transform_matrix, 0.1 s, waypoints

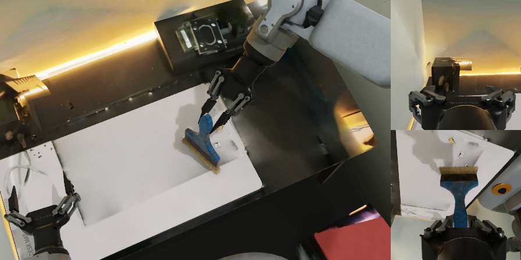R 482 -151 173, -25 72 -65, -95 -32 1, 30. L 547 204 115, 96 -14 -25, -14 -99 1, 102. Camera 158 33 1090, 33 -16 -93, -44 -90 0
right matrix: 0.199 -0.948 -0.247 0.482 -0.619 -0.317 0.718 -0.151 -0.760 0.010 -0.650 0.173; gripper: 0.030
left matrix: 0.249 -0.142 0.958 0.547 -0.029 -0.990 -0.139 0.204 0.968 0.007 -0.250 0.115; gripper: 0.102

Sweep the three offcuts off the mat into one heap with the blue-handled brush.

right matrix: 0.097 -0.987 -0.126 0.490 -0.652 -0.158 0.742 -0.197 -0.752 0.010 -0.659 0.173; gripper: 0.000
